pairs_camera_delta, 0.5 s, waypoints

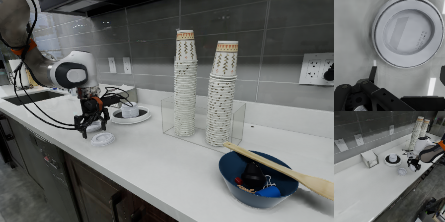R -315 101 763, 2 94 33, -57 28 -77, 88. Camera 358, -5 -94 -34

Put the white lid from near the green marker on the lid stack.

position x=+12 y=+21 z=+1 rotation rx=+1.5 ry=-0.2 rz=-0.2
